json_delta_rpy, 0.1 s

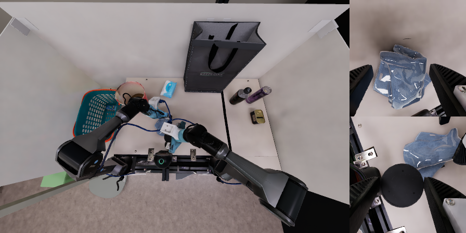R 157 1 115, 3 44 -90, 92 -37 -15, 73. L 286 59 58, 1 -34 -94, -20 -92 34, 93. Camera 110 -25 690, 28 0 -96, 1 -100 0

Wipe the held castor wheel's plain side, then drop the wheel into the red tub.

{"right": {"position": {"x": 0.8, "y": 6.5, "z": 8.4}, "rotation": {"roll": 2.1, "pitch": 2.5, "yaw": -2.4}, "grip": 0.59}, "left": {"position": {"x": -1.0, "y": 4.0, "z": 13.0}, "rotation": {"roll": -2.1, "pitch": -0.7, "yaw": 0.6}, "grip": 1.00}}
